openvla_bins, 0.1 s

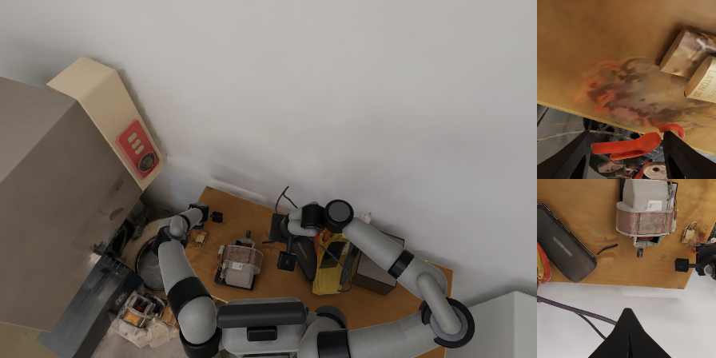R 37 167 930, -22 42 88, -97 -21 -14, 0. L -324 193 1423, -29 44 85, 3 89 -45, 48. Camera 1366, -2 -52 -85

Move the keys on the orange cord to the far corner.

128 128 128 128 128 128 0 132 122 131 129 132 141 97
